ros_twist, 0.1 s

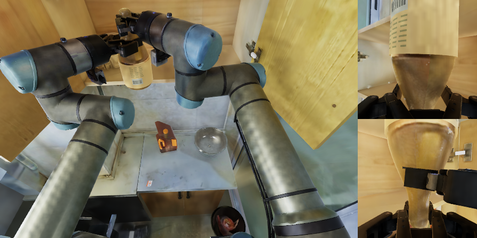R 509 123 970, 77 64 0, -64 77 1, 33. L 508 119 910, 81 -58 -12, 58 81 0, 72. Camera -50 -8 1123, 69 -2 -73, -5 -100 -3

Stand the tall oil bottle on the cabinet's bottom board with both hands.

right_twist: {linear: {x: 0.055, y: 0.013, z: -0.002}, angular: {x: 0.00, y: 0.00, z: 0.00}}
right_gripper: {position: 0.000}
left_twist: {linear: {x: 0.059, y: 0.014, z: -0.002}, angular: {x: 0.00, y: 0.00, z: 0.00}}
left_gripper: {position: 0.034}
